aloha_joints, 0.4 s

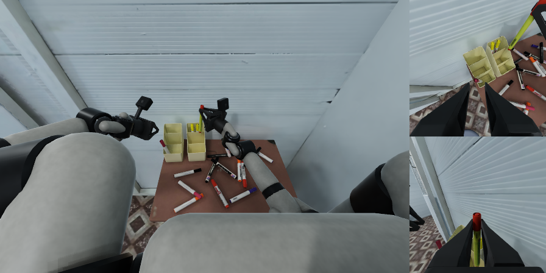R joints 3 5 -23 -99 12 0 -21, 611 70 252, 72 68 13, 69 -71 -14, 15. L joints -12 84 -19 -127 72 30 1, 520 267 225, 64 -30 -71, -43 -90 0, 29. Torso joints 692. Base. Camera 63 58 654, 70 0 -72, 0 -100 0
[-0.218, 1.461, -0.334, -2.210, 1.249, 0.525, 0.022, 0.32, 0.048, 0.084, -0.397, -1.735, 0.217, 0.002, -0.363, 0.17, 0.692, 0.000, 0.000, 0.000]

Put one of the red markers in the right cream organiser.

[-0.218, 1.461, -0.334, -2.210, 1.249, 0.525, 0.022, 0.34, 0.075, 0.053, -0.382, -1.582, 0.188, -0.125, -0.410, 0.00, 0.692, 0.000, 0.000, 0.000]
